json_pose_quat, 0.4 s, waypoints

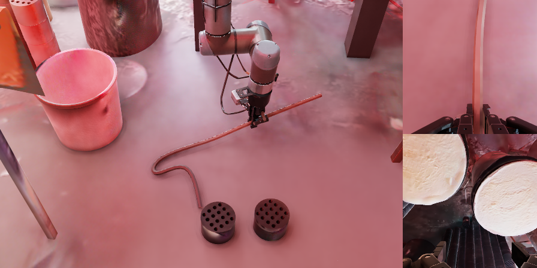R 373 -379 1159, 46 -1 -89, 3 100 0, 88. L -478 112 70, 3 6 -100, 89 45 5, 15. Camera -1491 173 1205, 64 7 -76, 9 -100 -2
{"right": {"position": [0.373, -0.379, 1.159], "rotation": [0.236, 0.012, 0.972, -0.002], "gripper": 0.088}, "left": {"position": [-0.478, 0.112, 0.070], "rotation": [0.005, -0.524, -0.851, -0.034], "gripper": 0.015}}

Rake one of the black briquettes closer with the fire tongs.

{"left": {"position": [-0.505, 0.137, 0.076], "rotation": [-0.003, -0.521, -0.853, -0.035], "gripper": 0.000}}
